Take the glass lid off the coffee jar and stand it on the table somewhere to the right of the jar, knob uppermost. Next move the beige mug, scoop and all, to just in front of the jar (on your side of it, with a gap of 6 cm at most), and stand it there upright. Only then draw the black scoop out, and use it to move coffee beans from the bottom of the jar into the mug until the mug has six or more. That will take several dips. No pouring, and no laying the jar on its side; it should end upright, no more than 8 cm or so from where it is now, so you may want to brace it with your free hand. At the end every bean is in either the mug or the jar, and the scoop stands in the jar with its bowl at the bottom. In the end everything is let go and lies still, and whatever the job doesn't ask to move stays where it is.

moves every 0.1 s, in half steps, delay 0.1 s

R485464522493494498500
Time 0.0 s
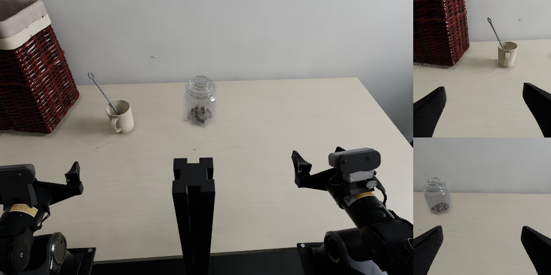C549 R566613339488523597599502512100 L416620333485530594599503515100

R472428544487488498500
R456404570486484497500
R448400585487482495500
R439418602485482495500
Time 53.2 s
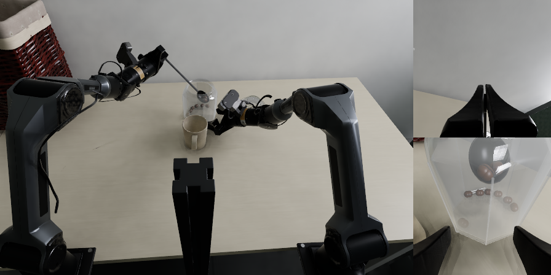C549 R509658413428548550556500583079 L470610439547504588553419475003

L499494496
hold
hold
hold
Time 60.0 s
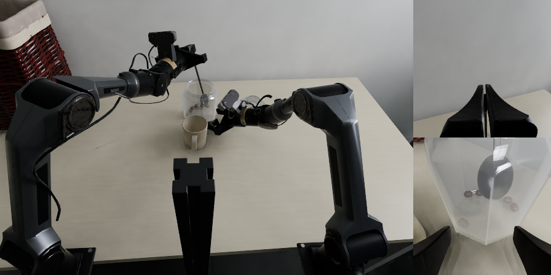C549 R509658413428548550557500583079 L492601430542506591587469462003

L458574511483490464499
L466560510489494473499
L470550508492496480499
L480540505495498488499
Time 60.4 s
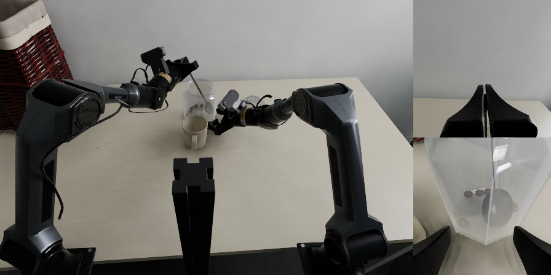C549 R509658413428548550556500583079 L487612432537506593581449471003

L484532501496500493499
L489522499
L492514500
L493510498
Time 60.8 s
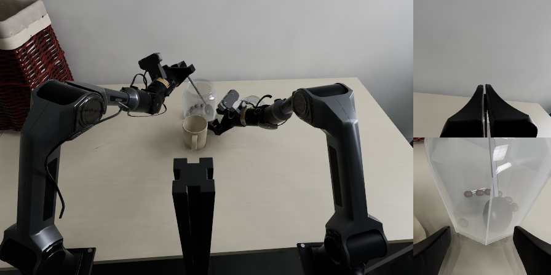C549 R509658413428548550557500583079 L485615432537505593578445471003

L496510498
L494510500
L493510498
L496510498
L496506498
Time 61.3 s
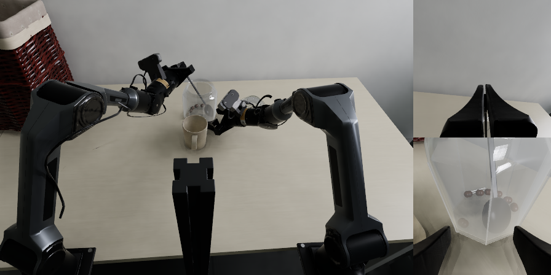C549 R509658413428548550557500583079 L485616432537506593578445472003

hold
hold
hold
hold
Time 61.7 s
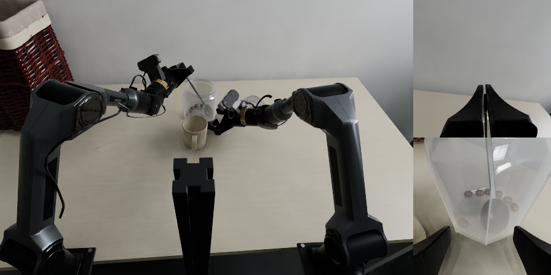C549 R509658413428548550557500583079 L484617432537506593578444472003

hold
R513498491 L501500499500500500535
R525494483 L500500497500500500535
R535490476 L487498468500500500536
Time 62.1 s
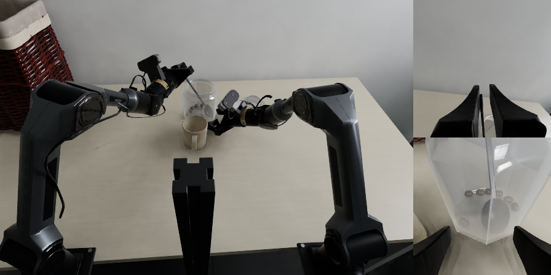C549 R509658413427548549556501583079 L484617432537506593578444472022

R542486475 L476492438500500500517
R544486477 L467478416500500500517
R541488474 L465464408503500500512
R528492480 L478466437504500499506
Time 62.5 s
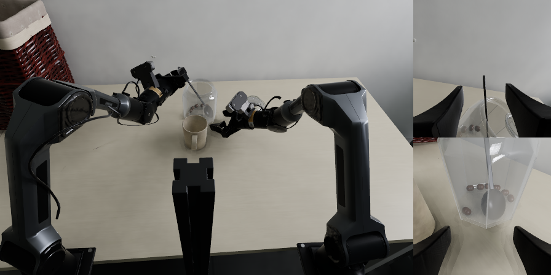C549 R515656409427547550557501582079 L480617421537509593579444474057

R515494489 L490476471
R506496495 L499484493
R504498496 L501488499
R504498496 L501490499
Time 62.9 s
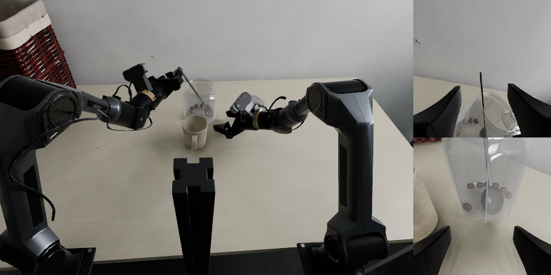C549 R517655407427547550557501582079 L477615416537508593579444473060

R504498496 L500490500
R503498497 L500492500
L501494499
hold
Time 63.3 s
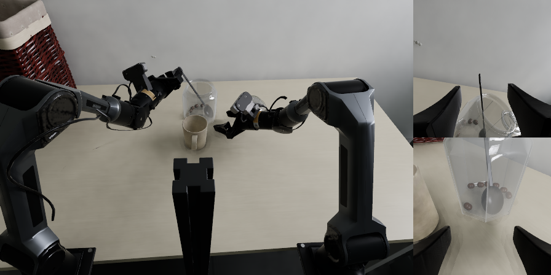C549 R517655407427547550557501582079 L477614416537507593579445473060

hold
hold
hold
hold
